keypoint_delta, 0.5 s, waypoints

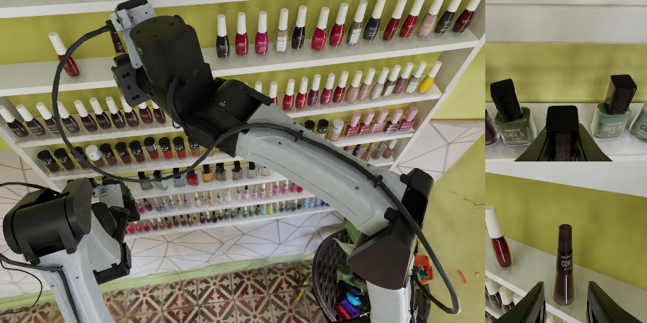R -184 319 436, -61 16 77, 78 -1 62, 31. L -329 744 421, -14 30 94, 99 0 15, 16. Camera 677, 0 82 57, 100 0 0

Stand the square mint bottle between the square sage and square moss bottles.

R486502519496501497503501503 L496506536493488502505488504
